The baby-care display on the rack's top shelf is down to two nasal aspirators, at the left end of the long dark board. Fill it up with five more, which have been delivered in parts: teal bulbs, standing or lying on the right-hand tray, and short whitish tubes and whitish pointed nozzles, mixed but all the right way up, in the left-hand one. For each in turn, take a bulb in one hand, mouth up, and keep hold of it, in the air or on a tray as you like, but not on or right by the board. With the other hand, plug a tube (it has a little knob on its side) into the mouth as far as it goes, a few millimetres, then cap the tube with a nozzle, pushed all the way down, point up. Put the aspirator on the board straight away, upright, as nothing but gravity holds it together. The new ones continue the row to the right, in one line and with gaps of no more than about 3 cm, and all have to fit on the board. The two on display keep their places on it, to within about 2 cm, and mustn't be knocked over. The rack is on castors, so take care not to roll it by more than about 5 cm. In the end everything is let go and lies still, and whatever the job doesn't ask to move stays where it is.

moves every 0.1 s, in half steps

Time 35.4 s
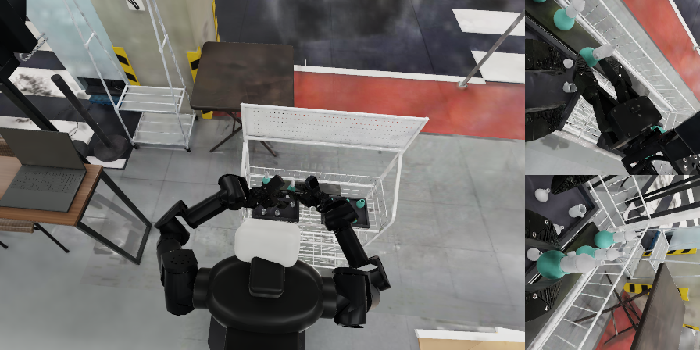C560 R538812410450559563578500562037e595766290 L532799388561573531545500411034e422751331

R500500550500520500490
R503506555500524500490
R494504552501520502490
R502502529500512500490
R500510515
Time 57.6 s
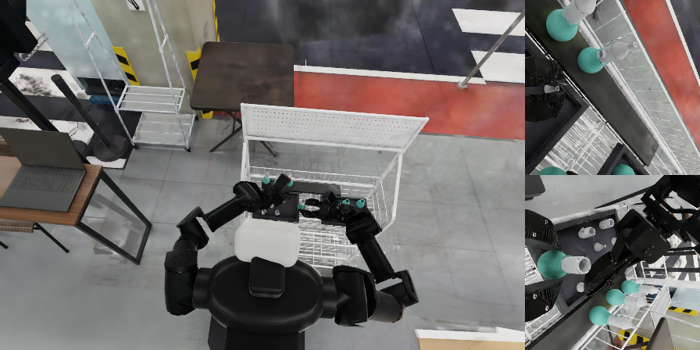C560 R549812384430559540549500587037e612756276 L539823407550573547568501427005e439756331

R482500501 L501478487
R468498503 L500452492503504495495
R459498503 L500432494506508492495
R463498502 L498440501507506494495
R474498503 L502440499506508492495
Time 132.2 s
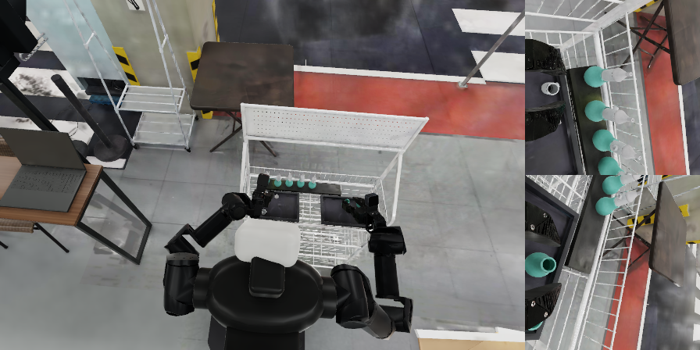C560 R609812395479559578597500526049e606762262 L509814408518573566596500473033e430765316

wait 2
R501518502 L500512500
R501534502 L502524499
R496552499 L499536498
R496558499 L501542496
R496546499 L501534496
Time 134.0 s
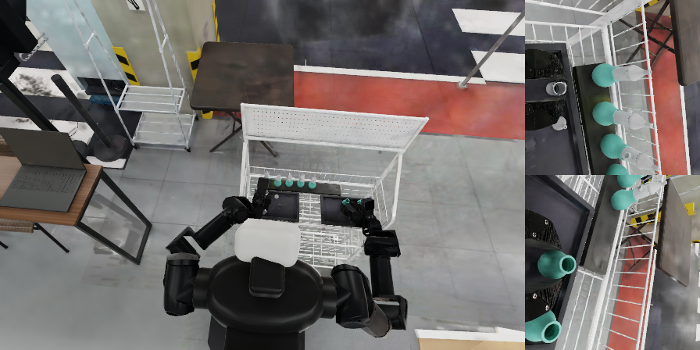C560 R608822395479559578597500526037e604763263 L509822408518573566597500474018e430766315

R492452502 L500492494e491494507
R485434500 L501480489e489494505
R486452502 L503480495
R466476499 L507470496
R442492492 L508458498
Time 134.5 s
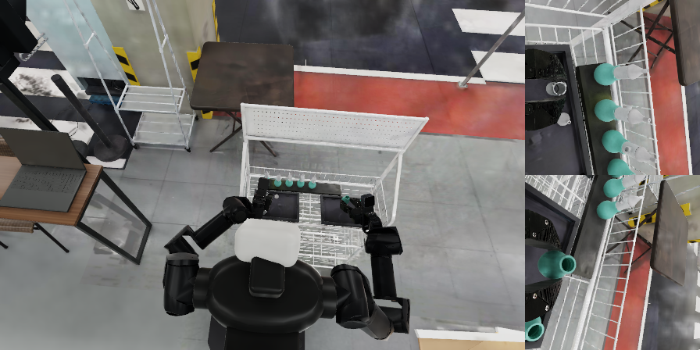C560 R604812394481559578597499525037e604763261 L510818406517573566597500474018e429766316

R421490491 L513446501
R448494494 L511464501
R453498495501492502490 L513456501
R446502492500488500490 L517440495
R431502490500484500490 L525420499
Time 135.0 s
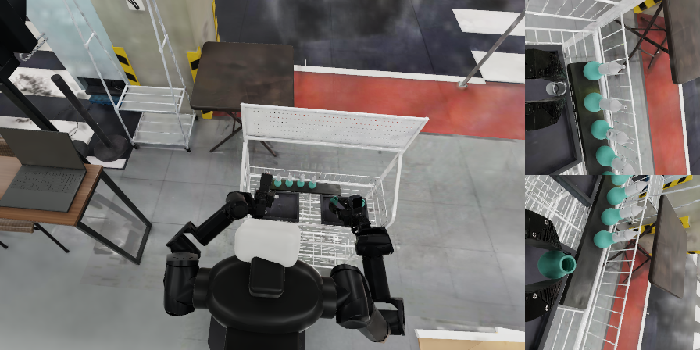C560 R591812392477559577596500529037e601764259 L512808405517574566597501474018e431765318

R427500492500476500490 L526432497505512496490
R424500490500470500490 L526444495507524494490
R446500494500478500490 L513464496505520496490e470478519
R446502494500478500490 L517466493507520496490e471480514
R436500493500470500490 L528468482509528495490
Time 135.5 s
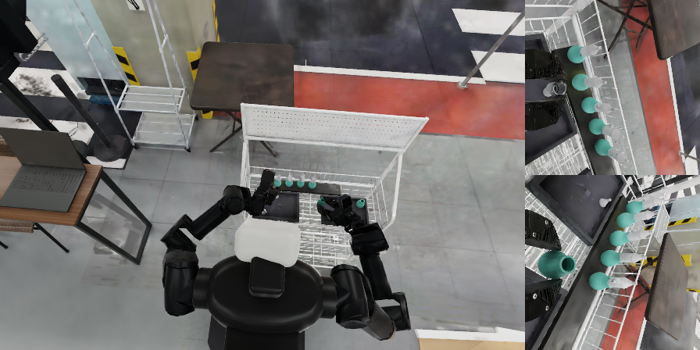C560 R572811390458559569586500552037e605762261 L519794402533569564590497456018e426760322

R446500494500476500490 L521474486507520496490
R449502496502478499490 L523480485505520496490
R433502492500470500490 L535480476507528496490
R446502494500476500490 L524484483508520498490
R449500496502478499490 L526490480507520496490
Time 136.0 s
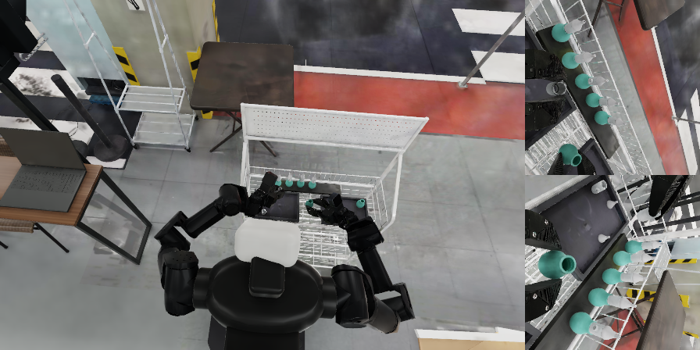C560 R558811388444559558572500570037e608760267 L526790397548564560579497439018e421757324

R435502489500472500490 L536494473507528494490
R446500494500478500490 L525496478506520498490
R449500496500476500490 L527496478508522498490
R442502493499472498490 L537494471509528493490
R458500497501482498490 L523498479505518496490
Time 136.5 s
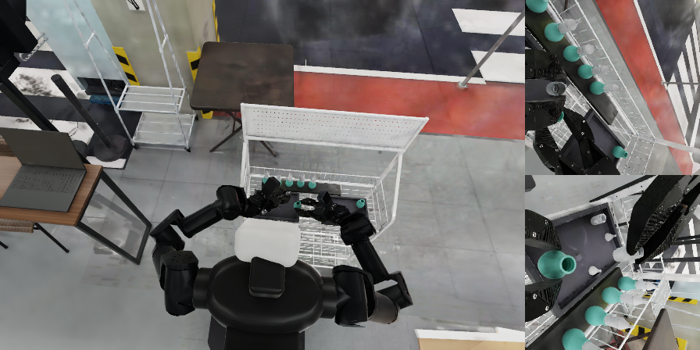C560 R544811385432559544554500584037e609759275 L534789391564558551564497423018e417755325

R472500497502490499490 L523500479504518499490
R478502496500490500490 L528498480505522496490
R481500499500492500490 L524498483505520496490
R488500501 L512502490504510499490
R492500500 L510504493504508499490e501504496
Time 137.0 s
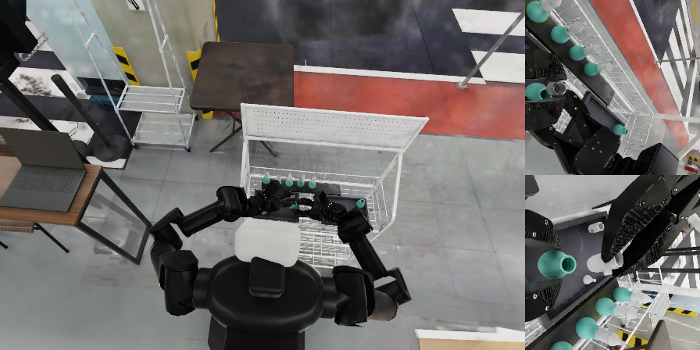C560 R540812385430559540550500587037e609760278 L540789386572555543552499414018e416753326

R496500501 L512508490504510499490
L511510489501510498490
L506508492501508498490
L500512500
L500514500
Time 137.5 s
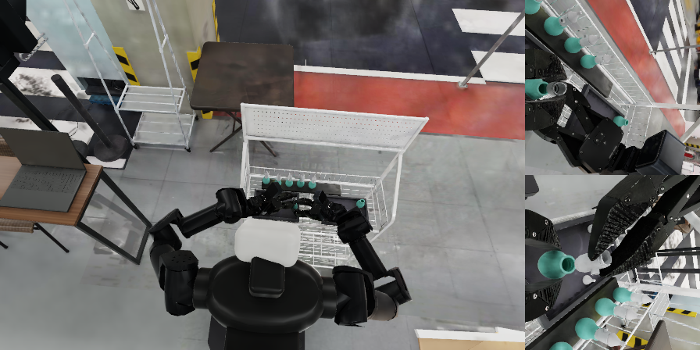C560 R540812385430559540549500587037e608760278 L541791385576552539546500411018e415753325

L499516498501502502490
L501512498
L500506500
hold
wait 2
L503506503503500497490
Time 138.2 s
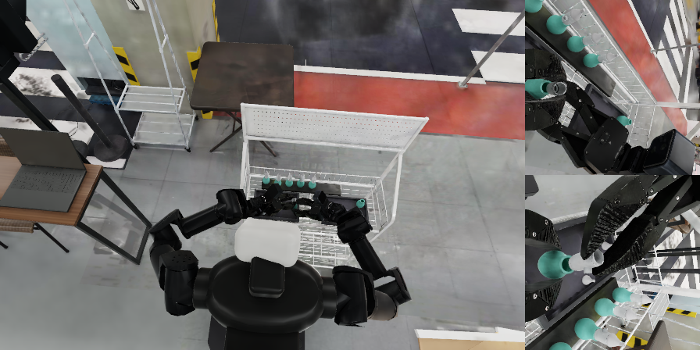C560 R539812385430559540549500587037e608760278 L542792385576552539545501411018e416754325

L504512505505500495490
L500522500
L499520498
L499514498
L501512498
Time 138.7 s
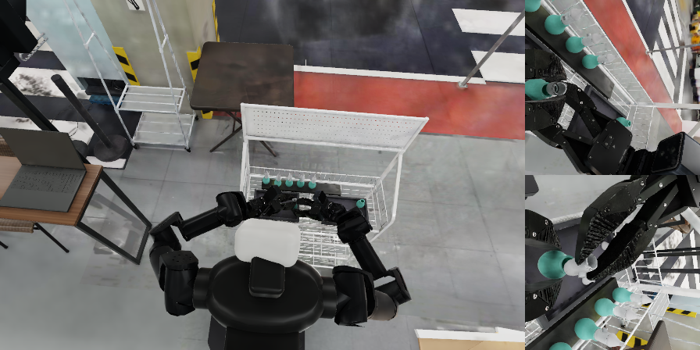C560 R539812385430559540549500587037e608760278 L542796385577550540545502411018e415755323

L499510496
L497506497
L495506495
L492506494
L492506494
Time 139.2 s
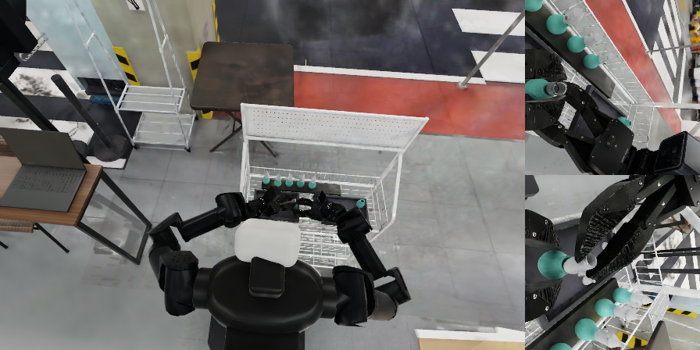C560 R539812385430559540549500587037e608760278 L541796385577550540545501411018e415755323

L492506494
L495508495494500510490
L499506498490500517490
R503496503 L505504503489500522490
R503496503 L507504504489500522490
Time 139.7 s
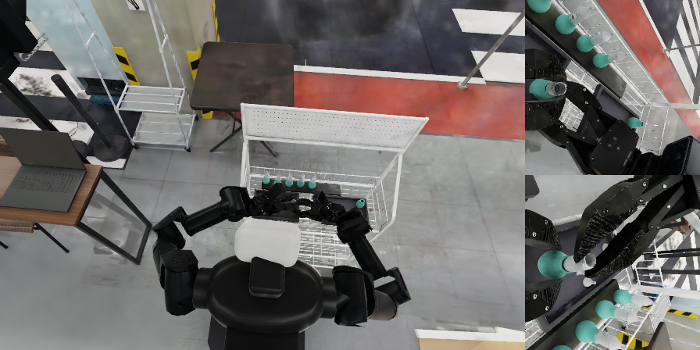C560 R539812384430559539549500587037e608760278 L541797385570561537545501411018e420753328

R501498504 L508506506489500522490
R501496502 L507508504489500522490
R499496502 L503506503493500512490
R498494501 L501504502
R496496499 L498506499
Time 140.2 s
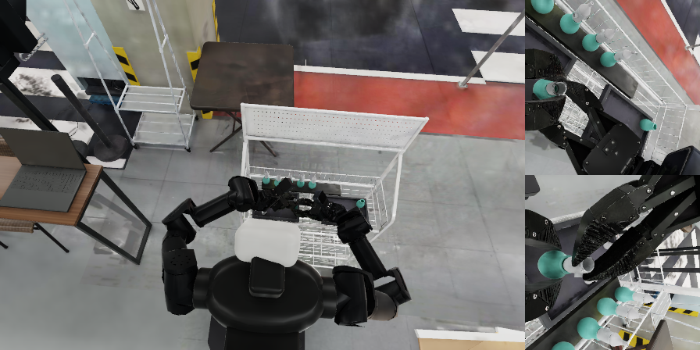C560 R540812385431560540550500587037e608760278 L543797386563570533545501411018e427750333

R496496499 L498506499
R496496499 L498506499
R496496499 L498506499
R496496499 L498506499
R496496499 L498506499
R496496499 L498496499
R496496499 L496486499500500500490
L498484499509500487490
L499486498513500473490
R504506499 L492506488511502474490
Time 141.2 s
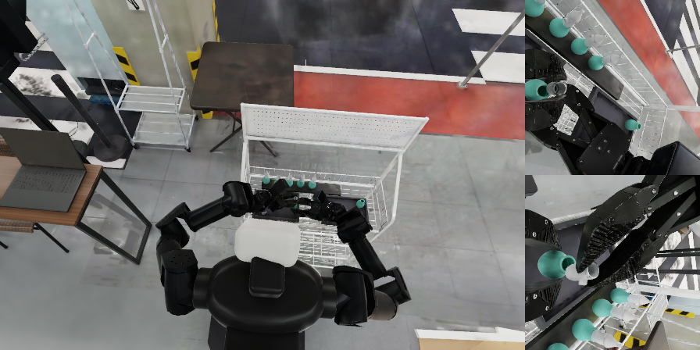C560 R539811385430559540549499587037e608760278 L543794387571559538546502411018e421752329

R504506499 L492508486513502473490
R504506499 L494510487513500471490
R504506499 L492518486511500472490
R504504499 L492522488504500486490
R504504499 L493524491
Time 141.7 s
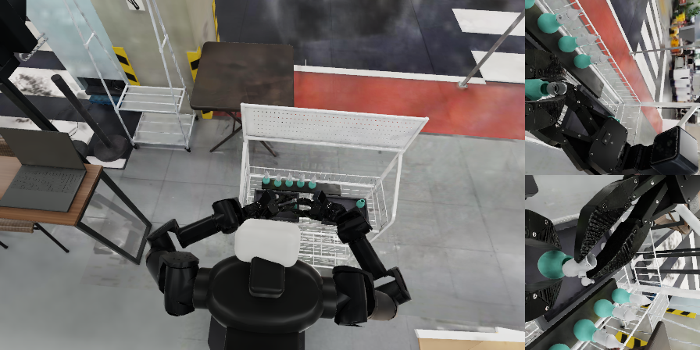C560 R539811385430559540549500587037e608760278 L541795385581540542546501411018e412757318

R502502501 L497508497
L495508495
L492506494
L490506494
R502502501 L495504497494500510490
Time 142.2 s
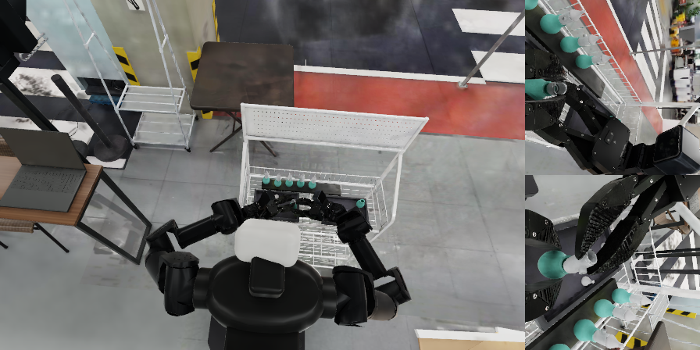C560 R539811385430559540549500587037e608760278 L541795384581540542546501411018e411757317

L499504498491500519490
R505500503 L500500500495500512490
R505500503 Le506504498
hold
hold
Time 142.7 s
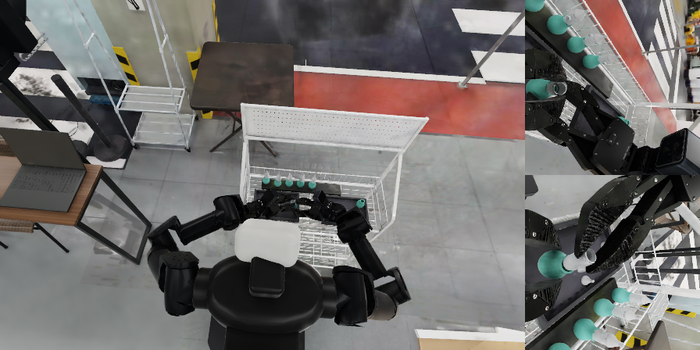C560 R539811385430559540549500587037e608760278 L540796384578547541546501411018e414756320

hold
hold
L502502499496500509490
L502504501492500517490
L503500503492502517490
L504498505492500517490
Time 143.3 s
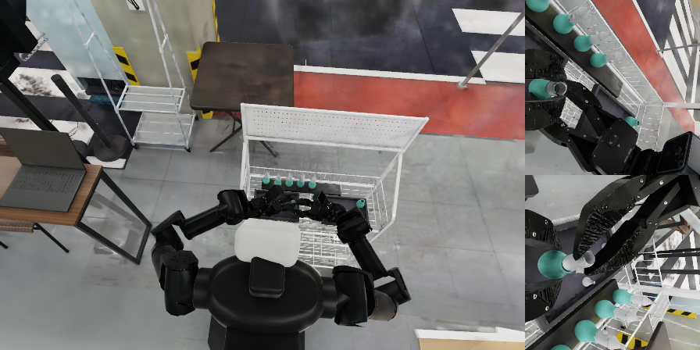C560 R539812384430559539549500587037e608760278 L541797384572558538545502411018e418755325

L504500505492500517490
L504500505492500517490
L504502505492500515490
L504504505494500514490
L504506505495500512490
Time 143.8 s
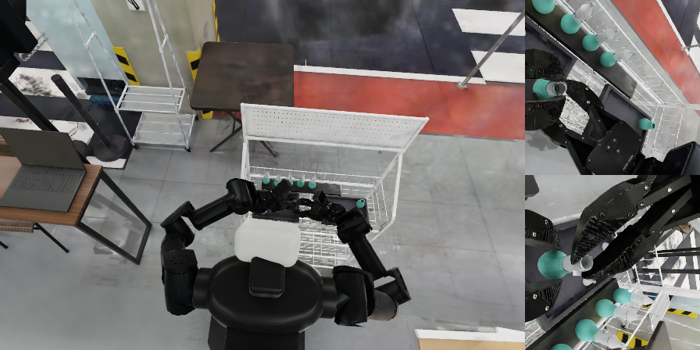C560 R539812384430559540549500587037e608760278 L542797385564569534545502411018e426752332

L503506503494500510490
L501504502497500505490
hold
hold
hold
L498502501500500500518
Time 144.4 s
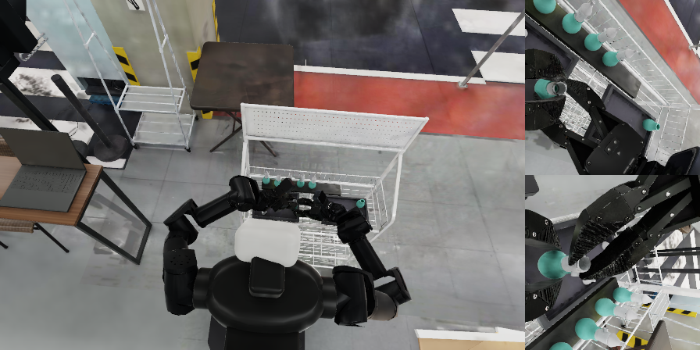C560 R539812385430559540549500587037e608760278 L542798385562572533545502411018e429751334

L500502500500500500518
L500500500500500500515
R497502497 L501496502500500500506
L501496502
L503496503
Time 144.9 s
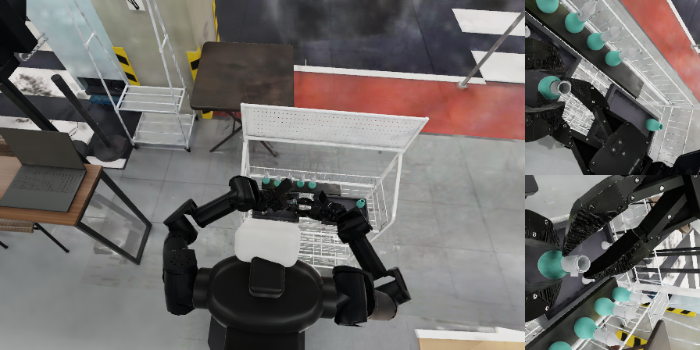C560 R539811385430559540549499587037e608760278 L542799385561572532545502411034e429751333

L503494503
L503494503
L505492503
L505492503
L498480501
L493470498
L473454491501490498489
L453446482501480498489
L457484504499476498492
